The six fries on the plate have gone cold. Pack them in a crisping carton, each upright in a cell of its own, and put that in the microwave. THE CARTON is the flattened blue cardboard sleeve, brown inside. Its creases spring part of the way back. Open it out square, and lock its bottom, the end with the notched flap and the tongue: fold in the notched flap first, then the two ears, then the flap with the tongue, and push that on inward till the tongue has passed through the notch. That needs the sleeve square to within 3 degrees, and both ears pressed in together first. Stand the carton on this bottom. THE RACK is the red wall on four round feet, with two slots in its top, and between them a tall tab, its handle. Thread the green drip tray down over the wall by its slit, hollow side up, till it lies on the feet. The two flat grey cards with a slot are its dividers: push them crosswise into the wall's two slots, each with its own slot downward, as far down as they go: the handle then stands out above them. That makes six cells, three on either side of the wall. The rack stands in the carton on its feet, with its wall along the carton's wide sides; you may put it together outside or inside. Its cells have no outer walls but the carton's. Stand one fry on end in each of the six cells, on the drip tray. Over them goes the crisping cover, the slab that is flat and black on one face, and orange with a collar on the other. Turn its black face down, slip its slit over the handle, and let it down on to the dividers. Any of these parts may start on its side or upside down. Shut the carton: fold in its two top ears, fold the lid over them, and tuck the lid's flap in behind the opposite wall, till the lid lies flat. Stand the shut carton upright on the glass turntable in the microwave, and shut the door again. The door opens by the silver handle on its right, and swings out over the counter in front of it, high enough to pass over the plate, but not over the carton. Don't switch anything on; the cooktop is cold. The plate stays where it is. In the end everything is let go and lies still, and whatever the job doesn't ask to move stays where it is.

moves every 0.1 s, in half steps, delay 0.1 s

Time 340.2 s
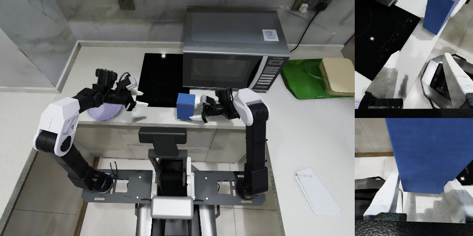C560 R513707376407535514515501599061 L460673372574560531540498409060

R579494499500526500490 L456500489497474502500
R553492503501516502490 L472498491498484501500
R551492504503518501490 L473502493498484501500
R563494504503522501490 L464502494497476502500
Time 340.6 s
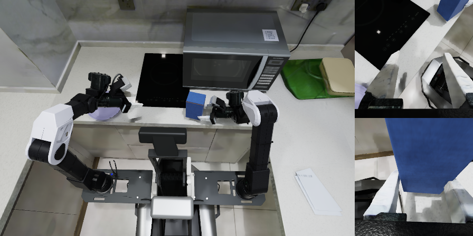C560 R524706376410535526528501596061 L453672371568561540552498415060

R581496503500526500490 L456502489497474502500
R554494505500518500490 L474498492500484500500
R552492506503518501490 L473500493498484501500
R563492504503520501490 L463502492497478502500
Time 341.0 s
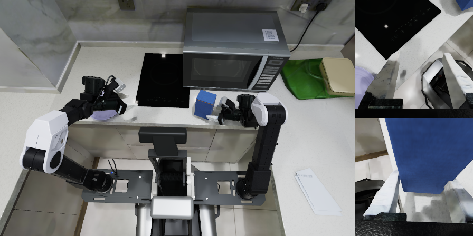C560 R536706377414535538541501591061 L447672370561562549564497423060

R580496506500526500490 L456500489497474502500
R554494505503518501490 L473502493498484501500
R552494506503518501490 L473502493498484501500
R564496506502522499490 L463504492496476500500
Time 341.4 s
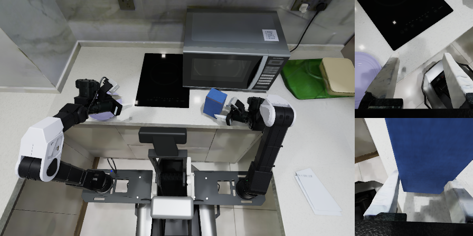C560 R548706378420534550553500585061 L440672369553563557575498434060

R581496510502526499490 L458500488496472500500
R553496508502516499490 L473500490498484501500
R553496508502518499490 L473502490498484501500
R565496508501522502490 L463504492497478502500
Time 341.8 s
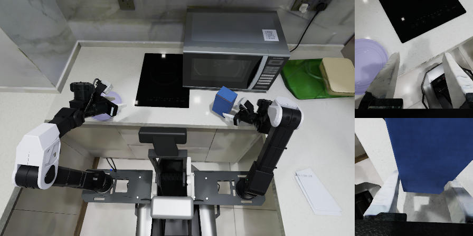C560 R560706379428535560564500577061 L433671368543564564584498445060

R581496510503526501490 L456502489497474502500
R552498506502518499490 L473502493497484499500
R552500506500518500490 L473502490497484499500
R563500509500520500490 L463504489496476500500
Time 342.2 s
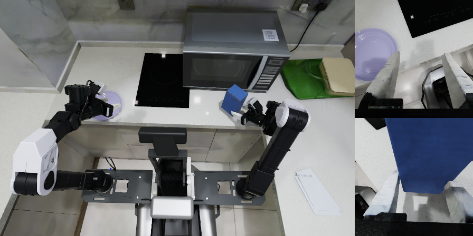C560 R571705381437534570574499567061 L427671367534564569590498457060

R580498513500526500490 L456502489497474502500
R555498509500518500490 L474502492498484501500
R554498512502516499490 L472502491497482499500
R568498516502520499490 L463502489496478500500
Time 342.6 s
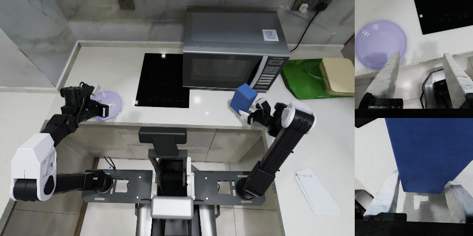C560 R582706382446535577582500557061 L420670366523565572596499470060

R583498518502526499490 L456502489497474502500
R556498511502518499490 L473502493498482501500
R554496512502516499490 L474500492498484501500
R566496517503522501490 L464502491496478500500
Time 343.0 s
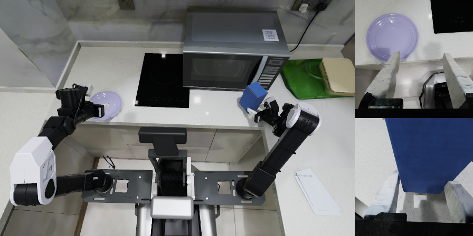C560 R593706384456535583588500547061 L414670365513566574599499483060

R581496519502526499490 L456502489496474500500
R553500510502516499490 L473500493498484501500
R552498513502516499490 L491500496500494500500
R567498518502520499490
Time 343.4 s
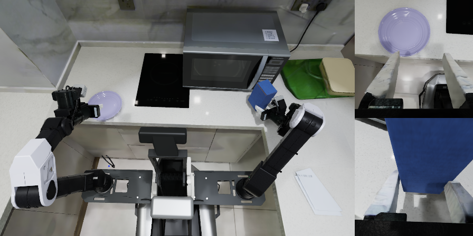C560 R605706387468535588594500534061 L407670363503567574600500496060

R581498522502524499490
R554498512502516499490
R550500514502516499490
R565498519502522499490
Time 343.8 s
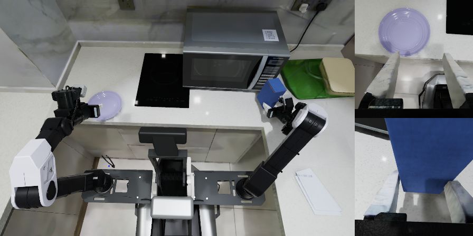C560 R616706389479535591597500522061 L407670363503567574600500496060

R580496525502524496490
R551496516502514499490
R547504516502514499490
R552510520502516499490
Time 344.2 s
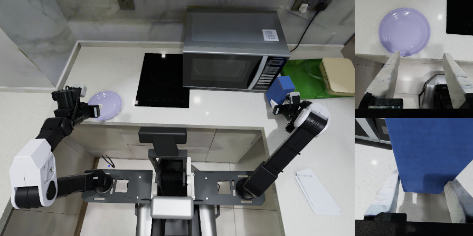C560 R628706393492535593600500508061 L407670363502567574600500497060

R554512521502516499490
R540510516502512499490
R520516509502506499490
R508520505
